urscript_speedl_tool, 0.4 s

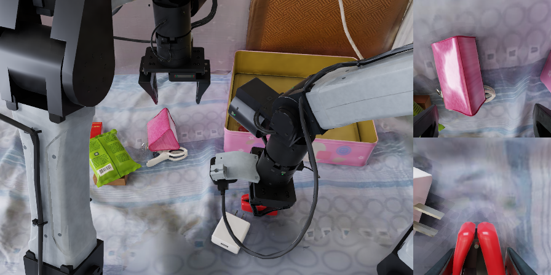R 92 534 333, -16 99 1, 3 -1 100, 38. L -57 432 501, -2 100 0, 100 2 2, 76. Camera 548, 0 74 67, 100 0 0

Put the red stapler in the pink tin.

speedl(in_tool([0.000, 0.000, 0.000, 0.00, 0.00, 0.00]), a=5) # right
rq_move(168) # right
speedl(in_tool([-0.029, -0.130, -0.001, -0.03, -0.18, -0.42]), a=5) # left
rq_move(29) # left
